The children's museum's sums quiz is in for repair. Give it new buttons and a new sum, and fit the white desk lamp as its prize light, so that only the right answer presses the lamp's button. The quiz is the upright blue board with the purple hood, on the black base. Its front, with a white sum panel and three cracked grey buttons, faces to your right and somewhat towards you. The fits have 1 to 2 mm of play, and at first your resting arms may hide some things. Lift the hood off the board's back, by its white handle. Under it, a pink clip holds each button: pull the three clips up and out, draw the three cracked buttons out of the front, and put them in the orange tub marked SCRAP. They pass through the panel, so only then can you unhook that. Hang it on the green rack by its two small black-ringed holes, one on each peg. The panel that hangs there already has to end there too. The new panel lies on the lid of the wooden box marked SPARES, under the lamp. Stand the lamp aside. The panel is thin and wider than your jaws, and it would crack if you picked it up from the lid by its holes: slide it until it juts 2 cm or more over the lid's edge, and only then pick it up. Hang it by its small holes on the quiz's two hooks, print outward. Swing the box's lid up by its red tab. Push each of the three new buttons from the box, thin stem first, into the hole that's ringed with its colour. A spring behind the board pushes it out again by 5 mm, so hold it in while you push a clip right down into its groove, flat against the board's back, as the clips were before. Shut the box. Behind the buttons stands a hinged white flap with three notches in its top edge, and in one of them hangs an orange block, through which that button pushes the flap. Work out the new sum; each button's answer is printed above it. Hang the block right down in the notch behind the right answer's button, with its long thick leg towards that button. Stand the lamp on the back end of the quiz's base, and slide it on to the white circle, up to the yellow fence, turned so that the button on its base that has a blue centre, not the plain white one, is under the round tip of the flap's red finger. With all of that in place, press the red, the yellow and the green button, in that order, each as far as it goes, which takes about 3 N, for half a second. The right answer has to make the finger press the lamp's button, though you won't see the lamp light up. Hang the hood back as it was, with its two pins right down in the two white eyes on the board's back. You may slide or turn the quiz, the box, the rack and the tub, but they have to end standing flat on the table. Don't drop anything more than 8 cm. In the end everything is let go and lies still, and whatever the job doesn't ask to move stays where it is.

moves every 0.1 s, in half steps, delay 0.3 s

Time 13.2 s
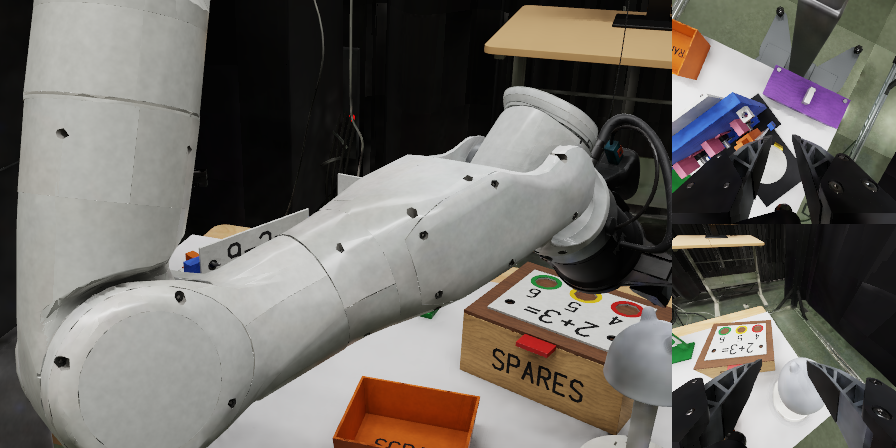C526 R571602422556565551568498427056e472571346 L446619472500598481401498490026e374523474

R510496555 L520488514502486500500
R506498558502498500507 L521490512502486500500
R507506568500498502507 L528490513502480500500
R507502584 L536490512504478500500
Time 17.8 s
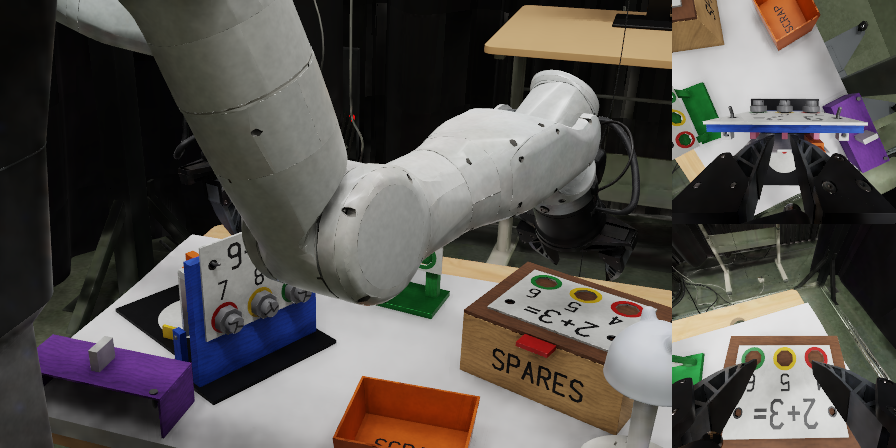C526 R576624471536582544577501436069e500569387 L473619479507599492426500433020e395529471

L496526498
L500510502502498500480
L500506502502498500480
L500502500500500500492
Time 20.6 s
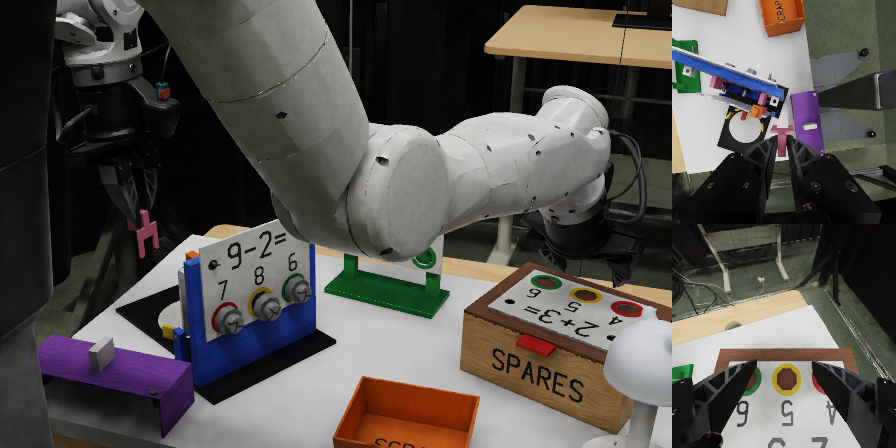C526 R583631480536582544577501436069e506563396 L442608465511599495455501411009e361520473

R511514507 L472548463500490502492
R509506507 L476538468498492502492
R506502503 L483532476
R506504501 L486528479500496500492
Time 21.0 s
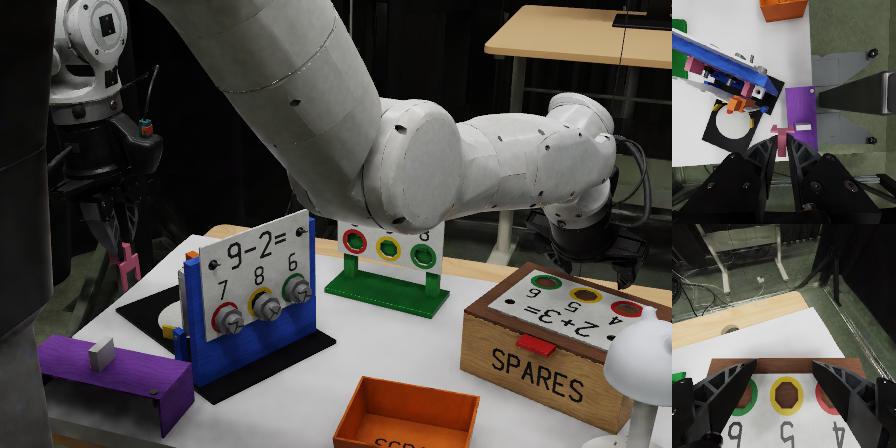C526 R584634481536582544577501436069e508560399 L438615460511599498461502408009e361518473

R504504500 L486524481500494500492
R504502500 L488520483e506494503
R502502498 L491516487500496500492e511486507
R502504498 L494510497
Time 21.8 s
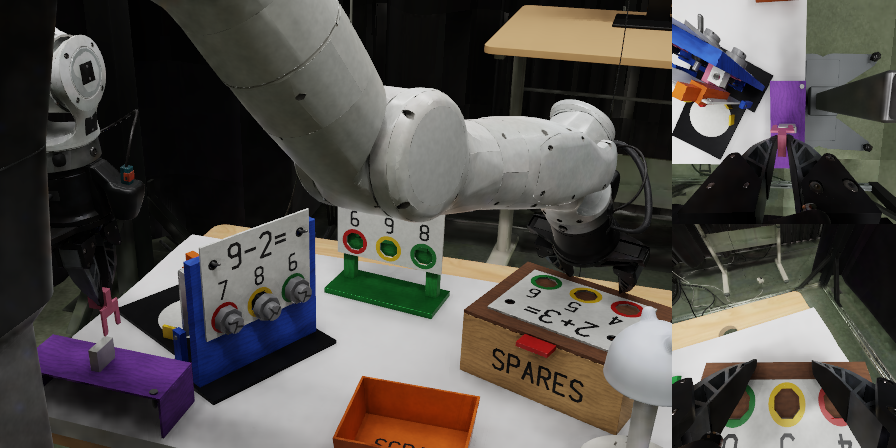C526 R585635482536582545577501436069e509559401 L434623454511599498466502406009e362520473

R499508494 L494504503
R499508494
R497508494
R497508494
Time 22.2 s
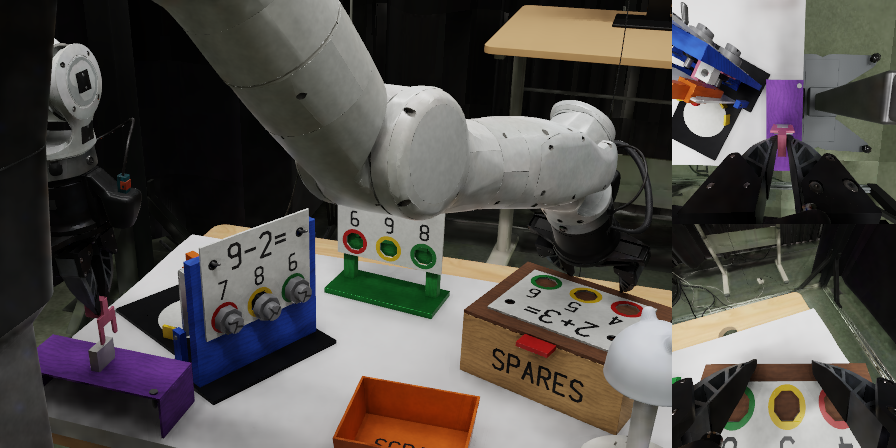C526 R586635483536581545577501436069e509559401 L433625453511599497467501406009e363519473

R497508492
R497508492
R497508494
R497508494
R497508494
R497508494
R497508494
R497508494
R497508492
R497508492
R493506487 L500514500
R486506479 L498526500
R483508476 L496540498
R483508476 L496546496e537504506
R483508474 L496536496e537494508
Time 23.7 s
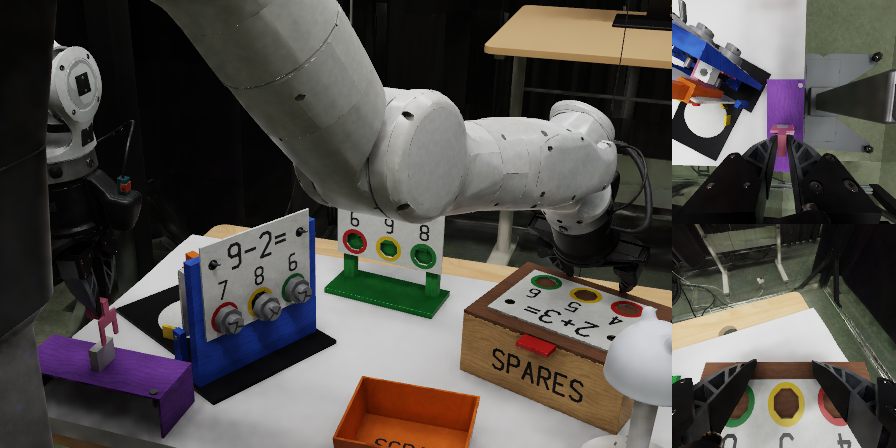C526 R584635481536582545577501436069e508560399 L433627453511599498466502406009e365519474

R481508472 L495520507
R479510472 L499510506502502502514
R479510472 L498504502500502502512
R479512470 L498484500500500502508e511476507
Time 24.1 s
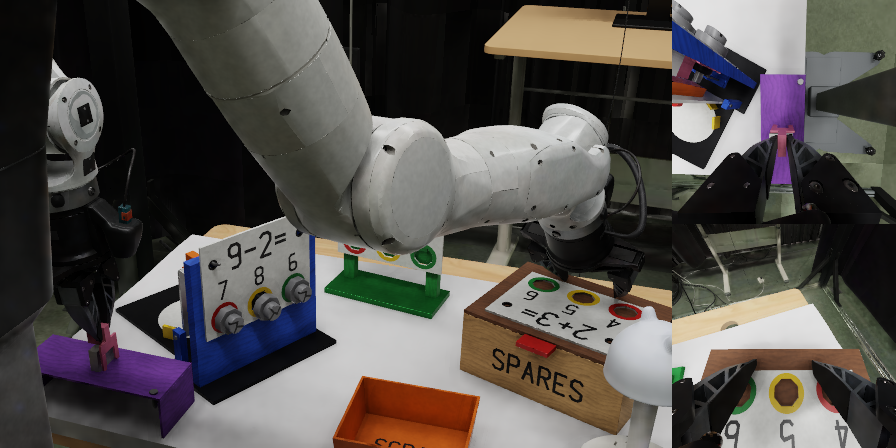C526 R582634478537581545577501436069e505564394 L433634453511599498466502406009e369519475

R479512470 L498464500e507460509
R479512470 L505444506
R479512470 L505436508500502498500
R481514472 L529446523497508492500
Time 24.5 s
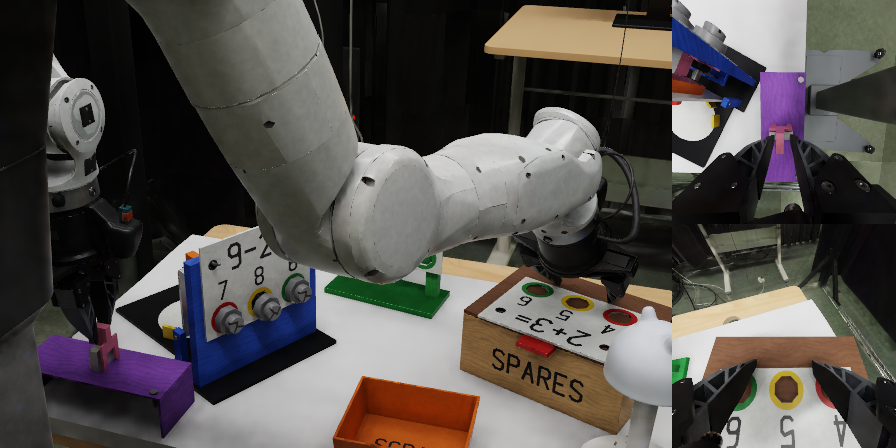C526 R578634474537581546577501436069e502568390 L433631452510599498466501406020e370516475

R481514474 L548464539495512490500e529446507
R483512476 L551474547497512492500e539452506
R488512481 L548476551497514492500
R493512489 L551478547495514490500
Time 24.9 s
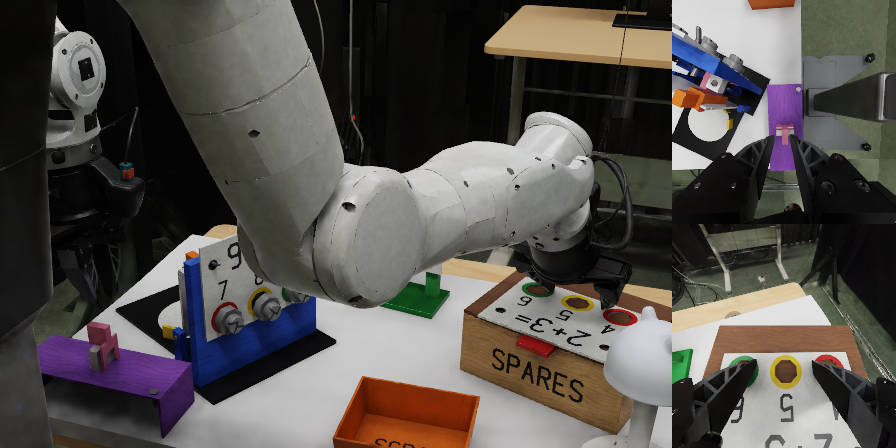C526 R575634470537581546577501436069e499570386 L438620455514599493461499408020e371507476

R495512490 L549478549497514492500
R495512490 L551482547495514492500
R495512490 L558484550495514490500
R495512490 L556486550497512490500
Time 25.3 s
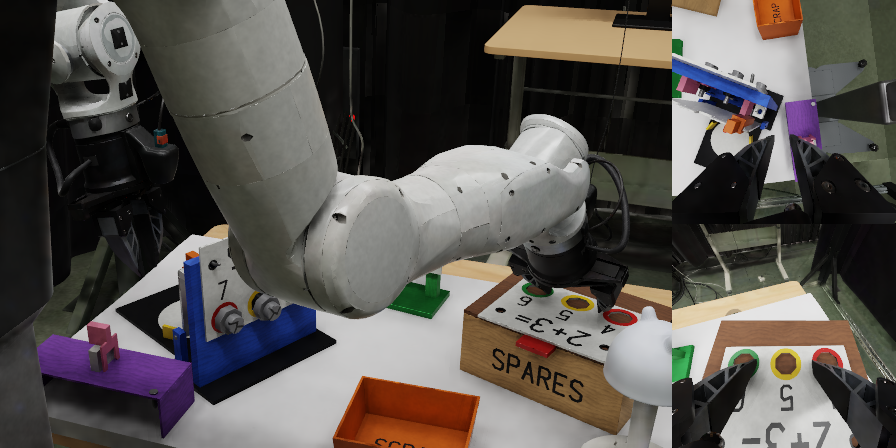C526 R575634469537581546577501436069e498570384 L448616463519597488451498413020e378501477

R495512490 L555490548495514490500
R495512490 L557494546493516491500e530524499
R495512490 L553498545495514490500e530532499
R495512490 L555504542493512491500
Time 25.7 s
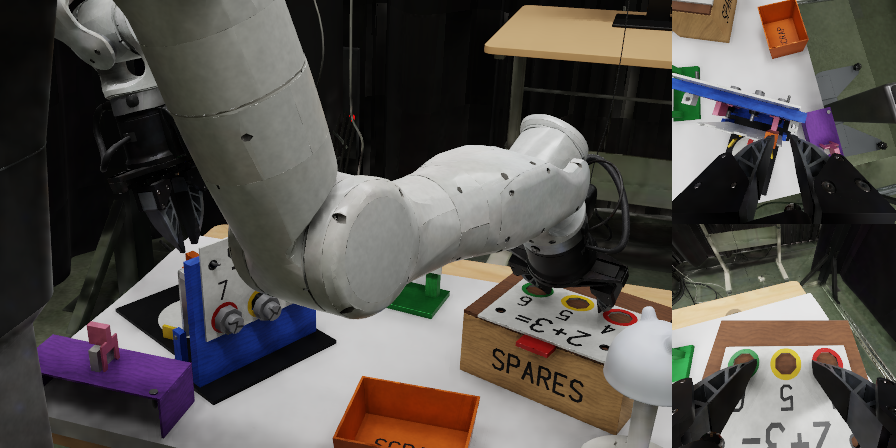C526 R575634469537581546577501436069e498570384 L460613472524595481442498419020e385500477

R495512490 L553506541493512493500
R495512490 L546506537495510492500
R495512490 L533506527497508494500
R495512490 L524506522498506496500
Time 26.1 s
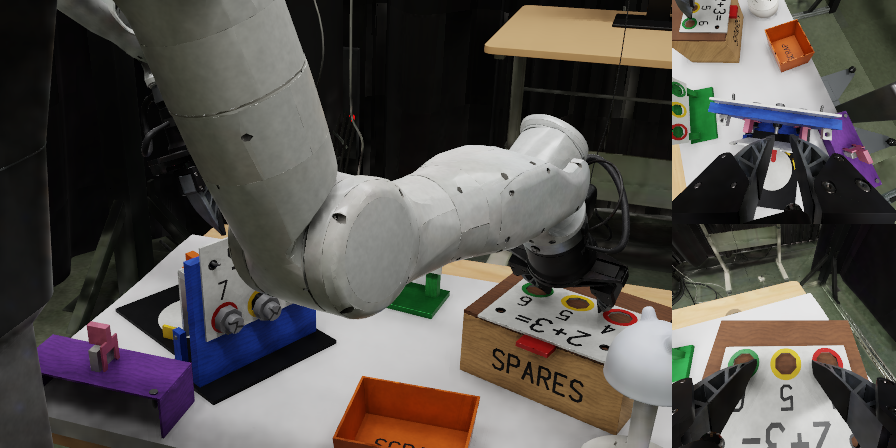C526 R575634469537581546577501436069e498570384 L471612481527592473433499426020e393505476

R495512490 L522506516498506496500
R495512490 L520506514498504496500
R495512490 L515506510
R495512490 L511504509498502498500
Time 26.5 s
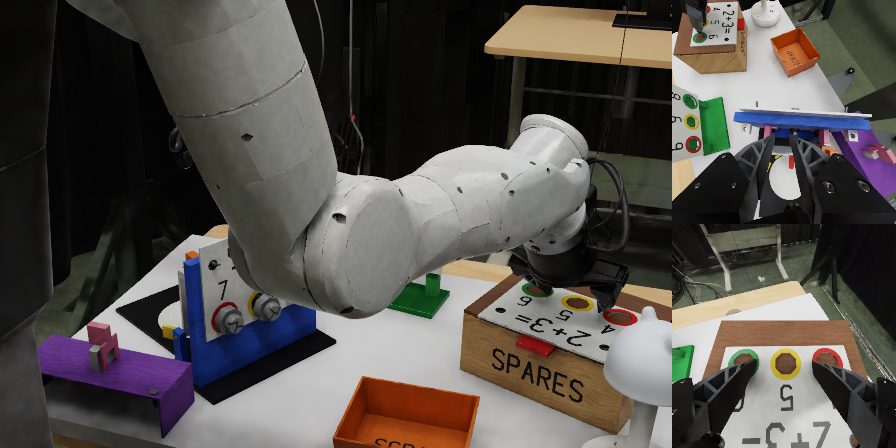C526 R575634469537581546577501436069e498570384 L477613486530591470429500430020e399510474

R495512490 L511502507
R495512490 L509504507498502498500
R495512490 L509504505
R495512490 L509504505498502500500
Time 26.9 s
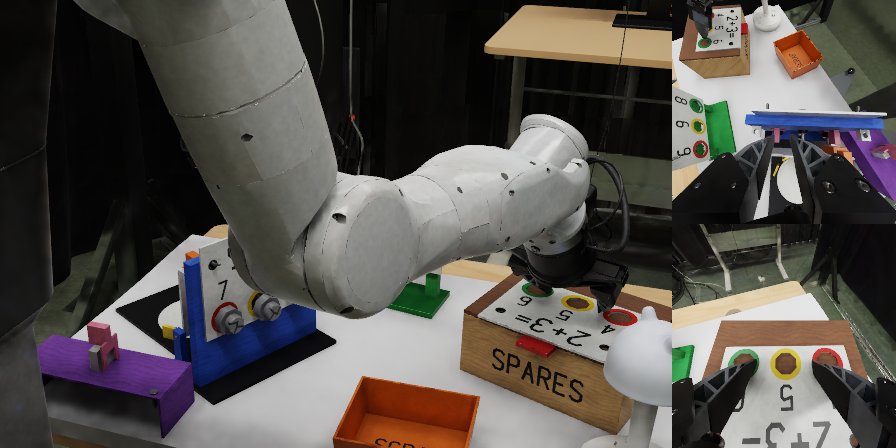C526 R575634469537581546577501436069e498570384 L480613488530590469427501431020e403513473

R495512490 L508502503
R495512490 L504504500
R495512490
R495512490
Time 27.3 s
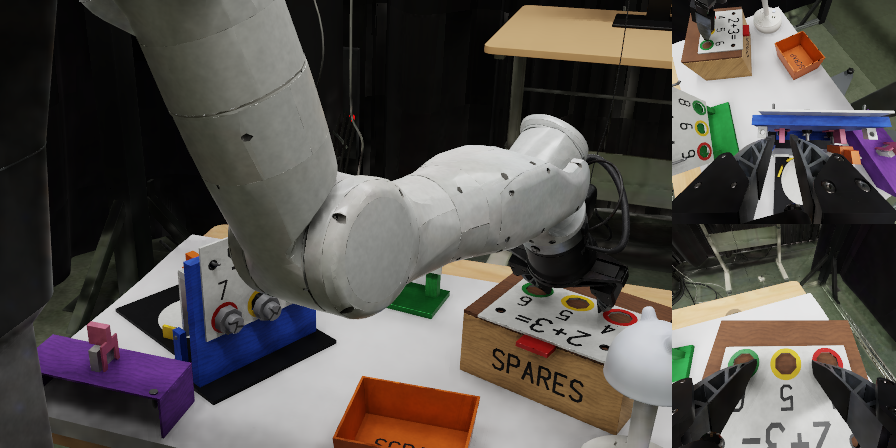C526 R575634469537581546577501436069e498570384 L482613489530590468426501433020e405514472

R495512490
R495512490
R495512490
R495512490
R495512490
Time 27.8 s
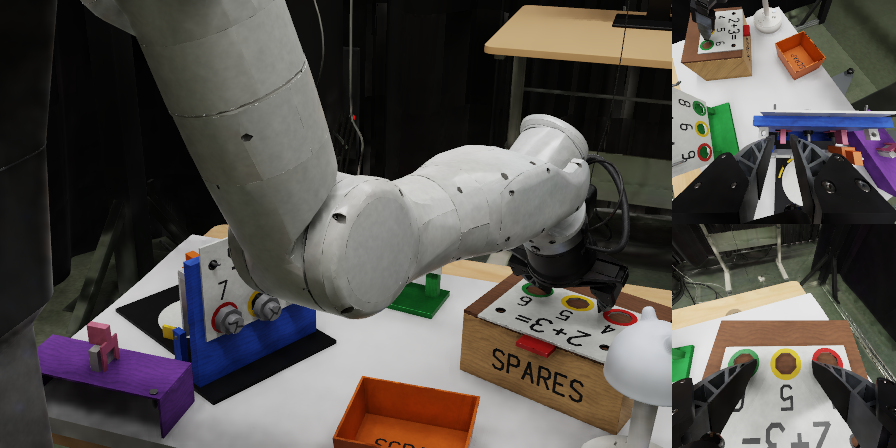C526 R575634469537581546577501436069e498570384 L482614489530590467426500433020e406516471

R495512490
R495512490
R495512490
R495512490
R495512490
R500488496 L500526500500502498500
R502466500 L502554500
R499446494 L500570496
R494434483502498496500 L498568496
R494464485 L498546498
R497492492 L498526498
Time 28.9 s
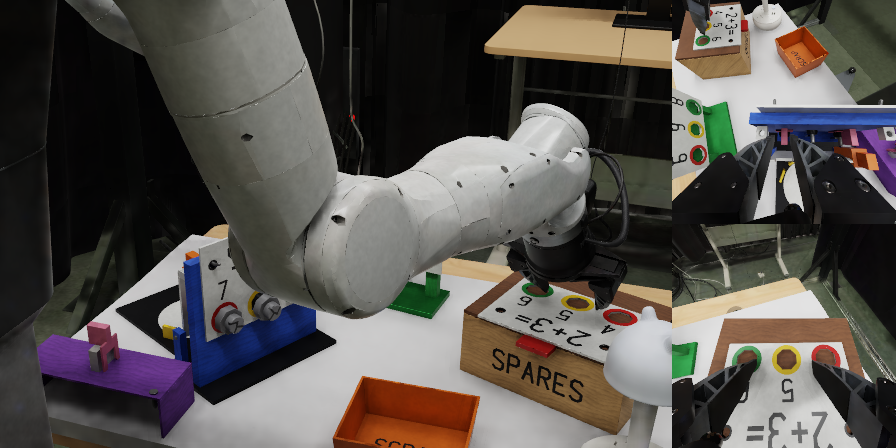C526 R573629468535583544577501436069e497571383 L482622489531589467426501433020e409521469

L500510500500500500480
R502496502 L500504498500500500480
R502496502 L500500498500500500492
R502496502 L500500500500500500492
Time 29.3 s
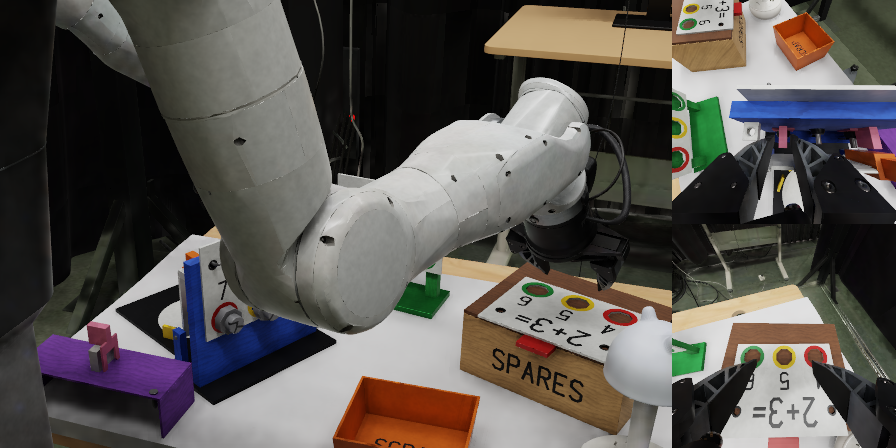C526 R572625466536582544577500437069e496571381 L482628489531589467426501433009e412528465

R502496502 L502500500500500500492
R502496502 L502478500
R502496502 L500456500
R502496502 L502432502
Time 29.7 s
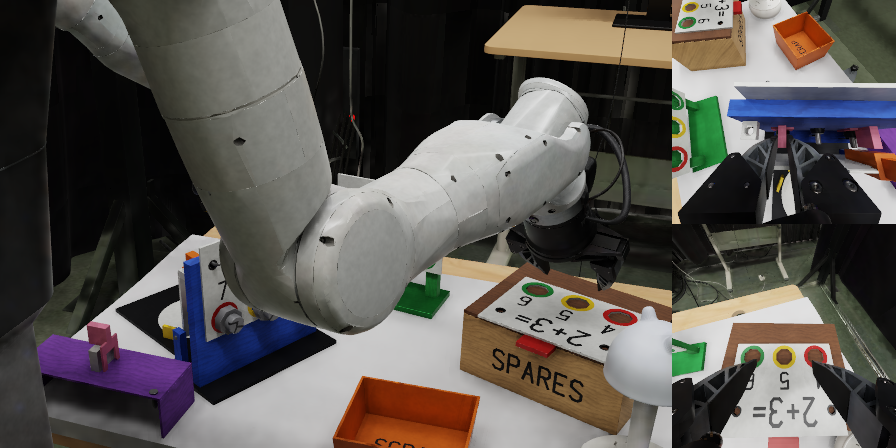C526 R572625466536582544577500437069e496571381 L482628489531589467426500433009e411526466

R502496502 L502422504
R502496502 L505440506
L494444505e462464520
L482436500500496500492e446456524
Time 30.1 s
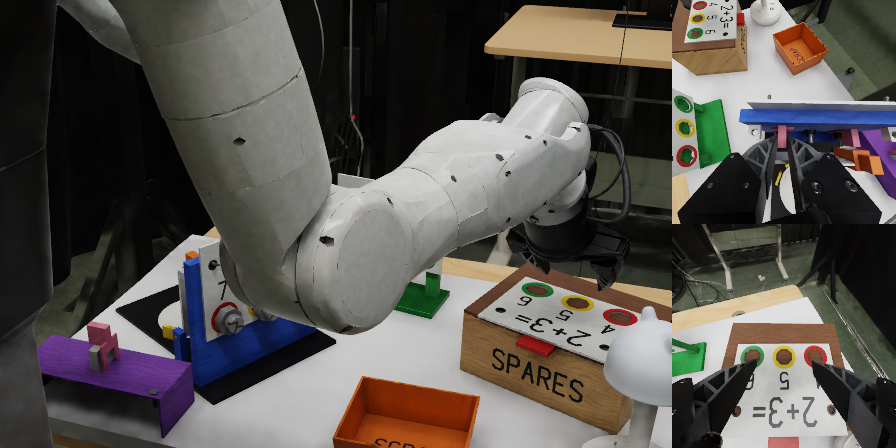C526 R572625466536582544577500437069e496571381 L481618488530589466426500433009e406519470

L484430502500494498492
L478432500502494498492
L468434497502492498492
L466432498502492498492
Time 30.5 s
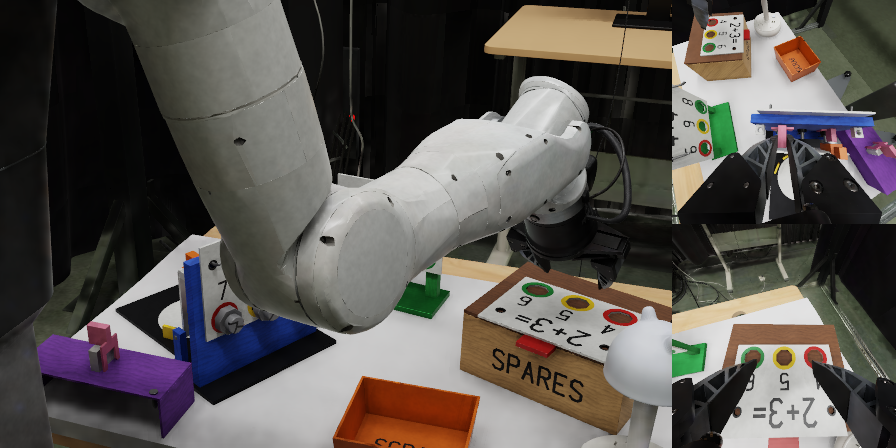C526 R573624466536582544577500437069e497571381 L478606489531589467428499431009e398510474

L462438486502490498492
L459444474502488498492
L456448468500490500492
L459462458500490500492e425482494
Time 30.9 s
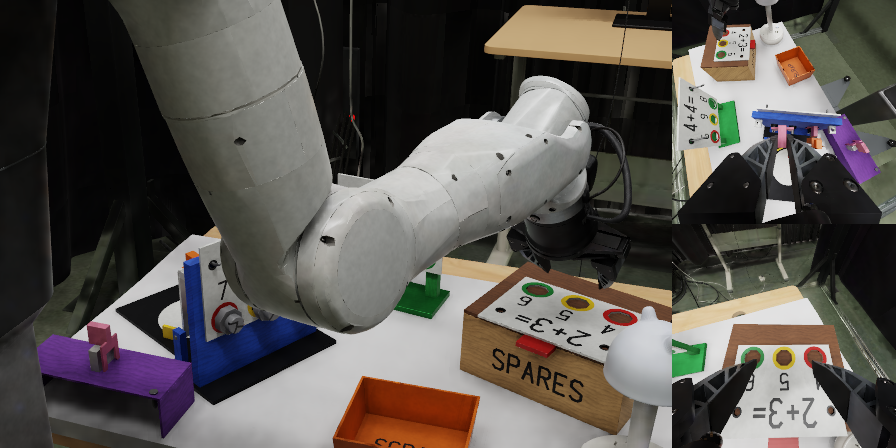C526 R573624466536582544577500437069e497571381 L471594487534589470433500426009e385501477

L462478450502488498492e425496492
L461486440500488498492
L461492434500490498492
Re509498493 L465496437502490498492
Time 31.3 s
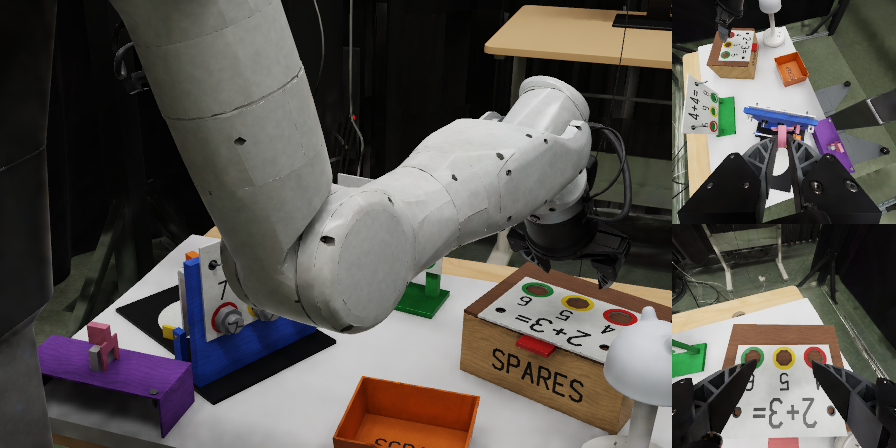C526 R573624466536582544577500437069e497571381 L462587480536589474440501420009e371495476

Re511498493 L463502434500488500492
R504502496 L467514435500488500492
R502504496 L469526437500490500492e458536486
R500504496 L471534435498490500492e463542488
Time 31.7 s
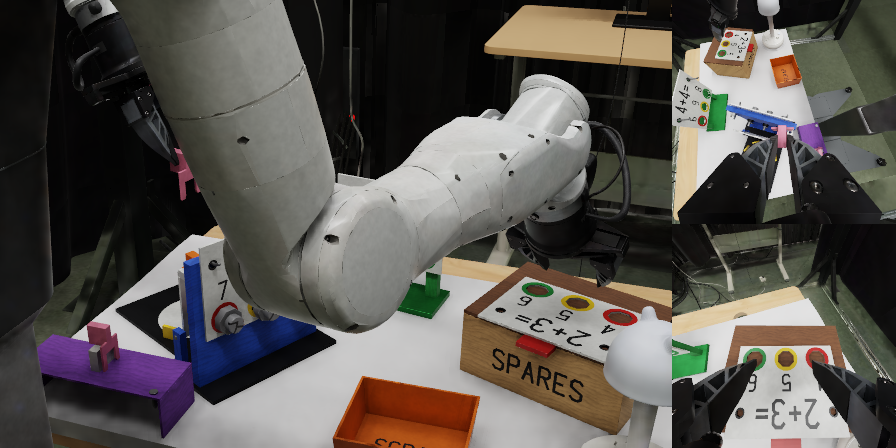C526 R573624467536582545577501437069e497571380 L454587466540589479449502414009e358497473

R500504496 L482544444498490498492
R500504498 L489554449498492498492
R500504498 L489562453496492500492
R498504498 L496566460496494502492
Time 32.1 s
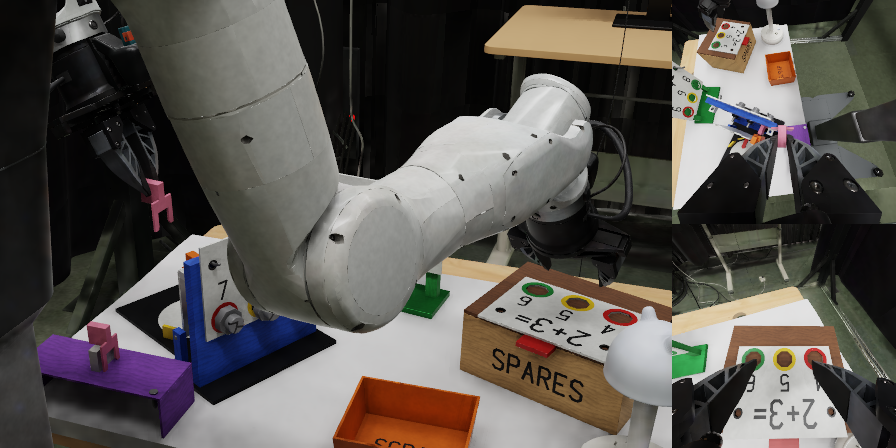C526 R573624467536582545577501437069e498571380 L449595455542589482456503410009e352504471

R500504498 L501570468498494502492
L503572472e516558498
L500544480e506540497
L504542481498496500492
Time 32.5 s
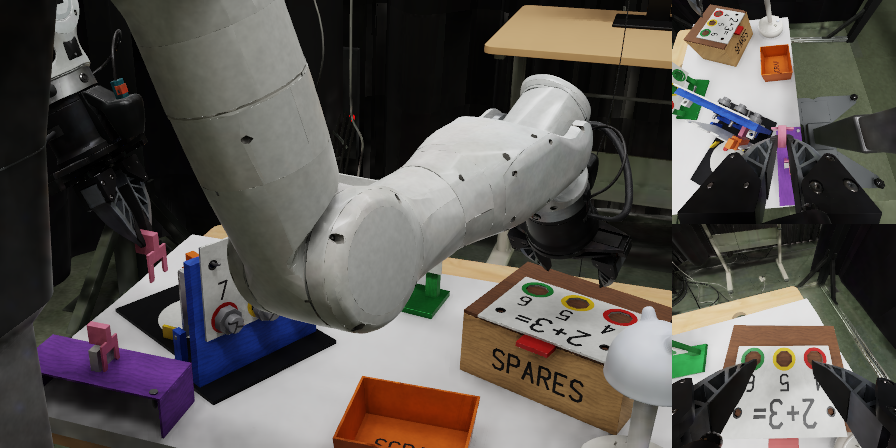C526 R573624466536582545577501437069e498571380 L449606449543589484460502408009e353511471

L510554485502494498492
L506560477
Re511498491 L500546480498498502492
Re511496491 L502536486
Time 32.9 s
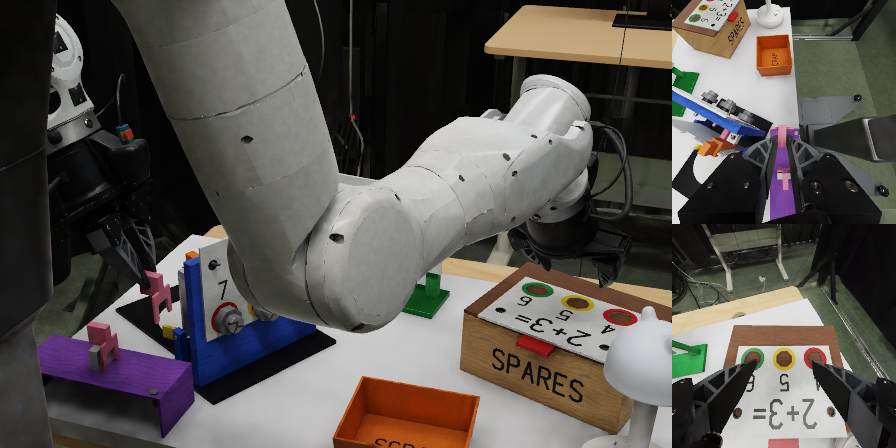C526 R573624466536582545577500437069e498571379 L450618445543589485463502407009e356520471

R504500496 L503532490500498500492
L501528490
L501522492
L501518494500498500492
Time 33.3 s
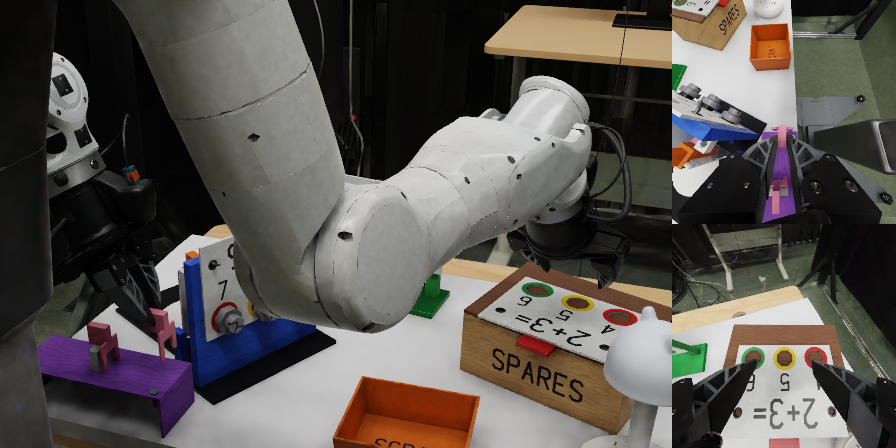C526 R573624466536582545577500437069e499571379 L451625443543589485464502407009e359525470

L502514496
L501512494
L501512494
L501514494
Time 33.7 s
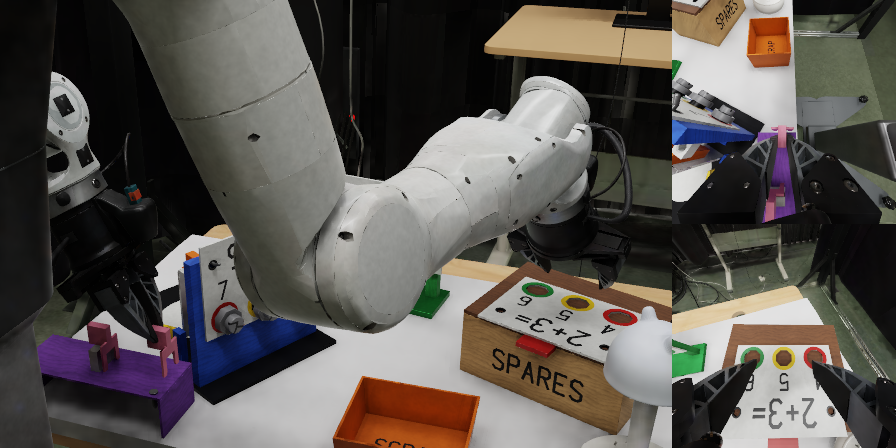C526 R573624466536582545577500437069e499571379 L451629442543589486465502406009e360528470

Re511496493 L502512496
Re511496493 L500506498e497510494
R504498498 Le495508494
hold
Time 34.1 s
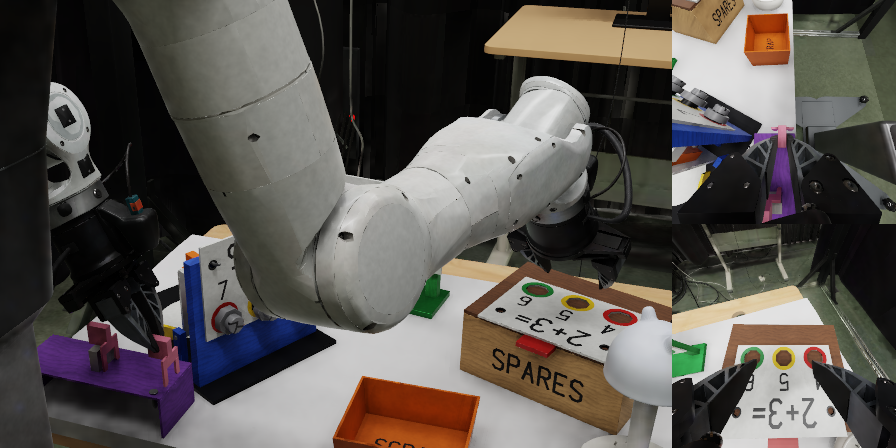C526 R572625467536582545577501437069e500571378 L451631441543589486465502406009e361529469

hold
hold
L500514500500498498492
L500526500
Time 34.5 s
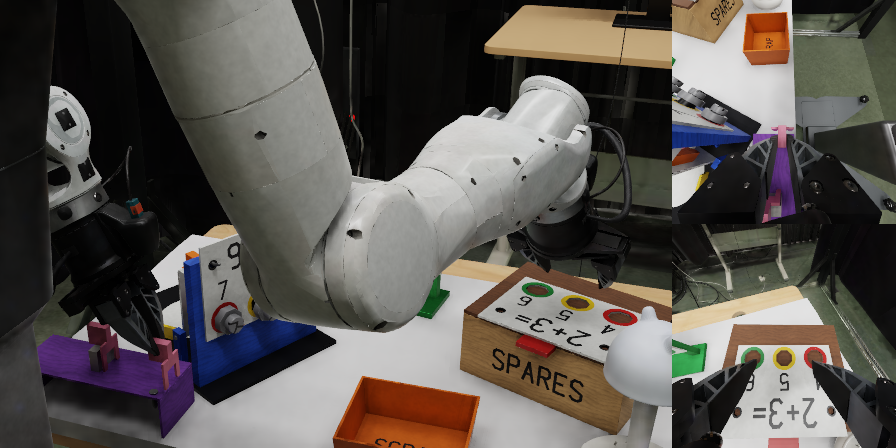C526 R573624466536582545577500437069e501570377 L451631441543589486465502406009e361531469

L496540500
L498546498
L498536498
L500522498
L502510498498500498514
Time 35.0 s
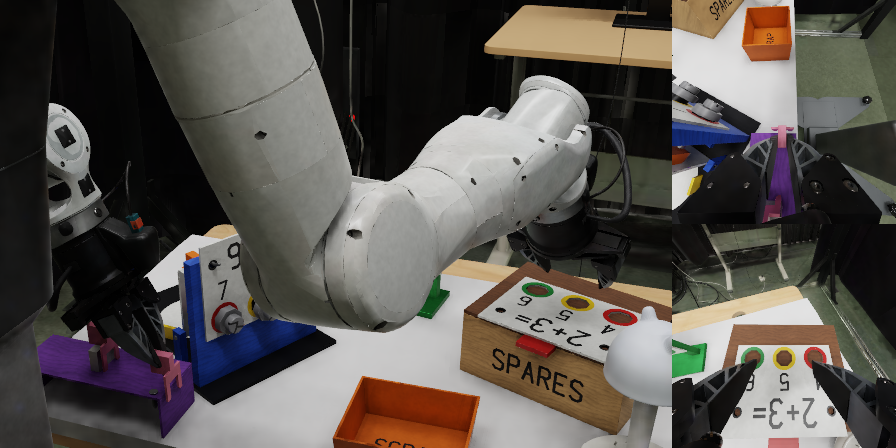C526 R573624466536582545577500437069e501570377 L451638442544589486466502406009e362533468

Re508496495 L500504496498500500512
Re508496495 L498502498500500500508
R504500496
R504500498
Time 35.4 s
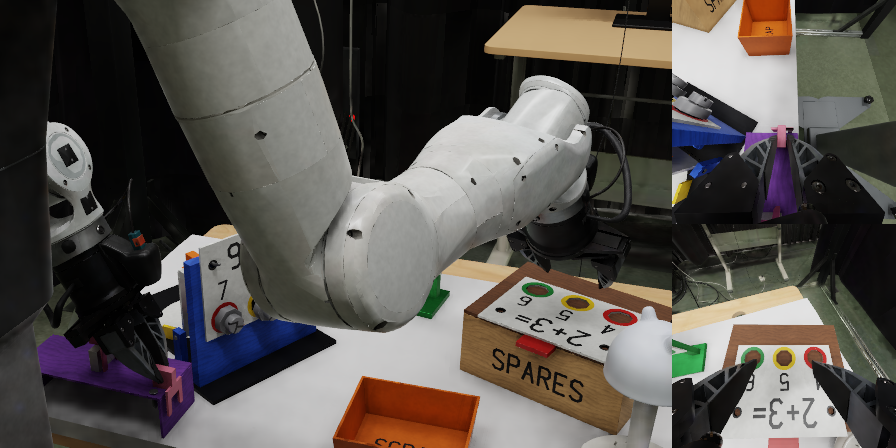C526 R572624467536582545577501437069e501570377 L451641442545588486466502406020e363535467

hold
L498482498
L500460500
L501438510502502502500
L502428518502504502500
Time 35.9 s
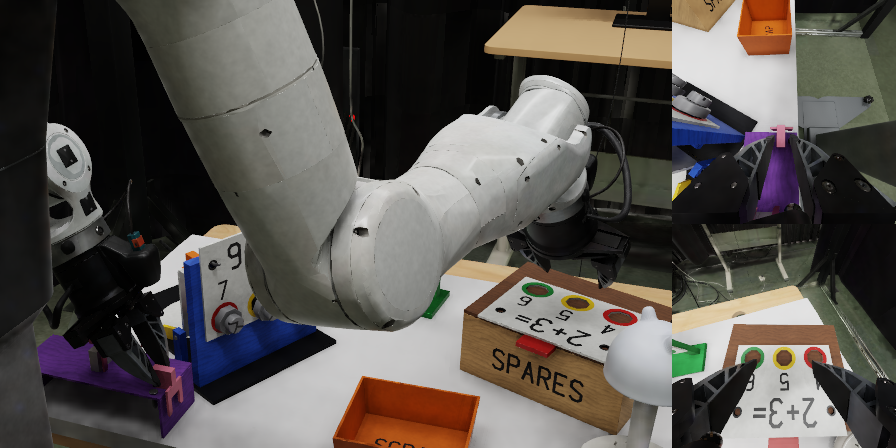C526 R573624466536582544577500437069e501570377 L451640441545588485466501406020e362534468

L504448516e478478502
R509508511 L495460533504510502500e482472504
R519516524e528486519 L483462546505516506500
R523516530e533482527 L483456566507518507500
